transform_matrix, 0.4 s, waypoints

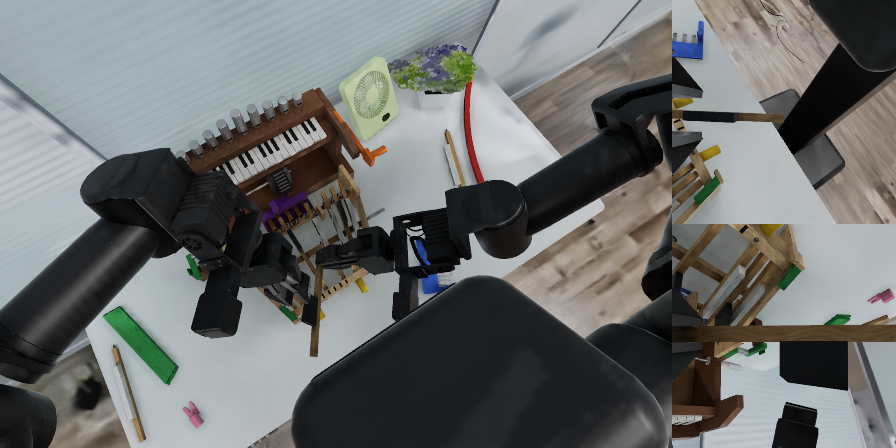R 296 -32 189, 43 78 -45, 39 29 87, 12. L 258 45 263, -54 -18 -82, 40 81 -43, 26. Camera 163 28 848, 26 -16 -95, -52 -85 0
right matrix: -0.817 0.390 0.425 0.296 0.548 0.291 0.784 -0.032 0.182 0.874 -0.451 0.189; gripper: 0.012
left matrix: -0.741 0.400 -0.539 0.258 0.563 0.808 -0.175 0.045 0.365 -0.433 -0.824 0.263; gripper: 0.026

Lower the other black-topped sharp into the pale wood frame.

right matrix: -0.858 0.317 0.404 0.299 0.497 0.315 0.808 -0.032 0.129 0.895 -0.428 0.187; gripper: 0.000
left matrix: -0.742 0.402 -0.536 0.259 0.561 0.810 -0.170 0.045 0.365 -0.427 -0.827 0.263; gripper: 0.027
